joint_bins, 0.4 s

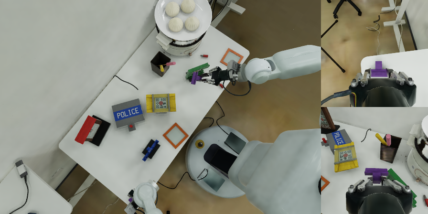R joints -30 14 -25 125 89 -33 28, 457 -216 200, 60 27 -75, 38 -92 -3, 21. L joints 30 -19 30 -100 -140 -28 -76, 364 503 60, 5 43 -90, 99 -13 -1, 41. Camera 434 161 1176, 10 -13 -99, -80 -60 0

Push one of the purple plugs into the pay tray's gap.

134 156 122 129 116 114 137 0 118 129 139 128 124 126 131 119
